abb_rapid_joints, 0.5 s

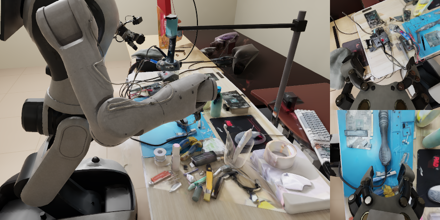R joints -60 -46 52 -98 -43 -54 53, 368 -115 76, 3 63 -78, 100 -5 0, 71. L joints 136 -66 -145 -121 35 -50 -37, 257 450 212, 75 -30 -58, -40 -92 -3, 121. Camera 112 -942 618, 17 84 -51, 98 -20 0
T_ROB_R: MoveAbsJ [-59.5,-46.5,52.1,-97.9,-43.4,-53.8,52.6], vmax, fine, tool0;
T_ROB_R: g_MoveTo 70.6;
T_ROB_L: MoveAbsJ [135.5,-65.9,-145.3,-121.1,34.9,-49.5,-37.3], vmax, fine, tool0;
T_ROB_L: g_MoveTo 120.6;

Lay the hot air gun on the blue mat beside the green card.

T_ROB_R: MoveAbsJ [-54.6,-45.2,44.1,-97.2,-45.0,-52.0,48.7], vmax, fine, tool0;
T_ROB_R: g_MoveTo 70.0;
